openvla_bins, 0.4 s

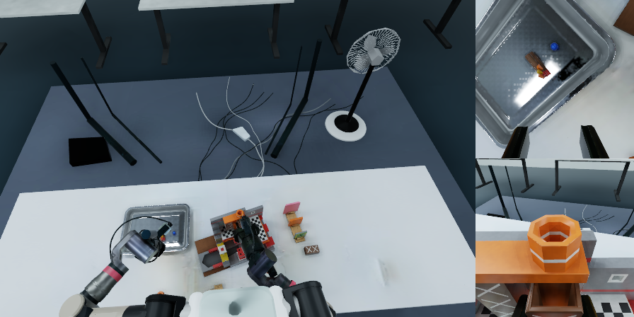R 20 306 1308, -31 -50 81, 94 -28 19, 36. L -371 385 1272, -1 25 97, 76 63 -15, 46. Camera 1426, -2 -57 -82

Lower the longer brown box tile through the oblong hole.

127 126 130 128 128 128 0 128 128 128 128 128 128 245
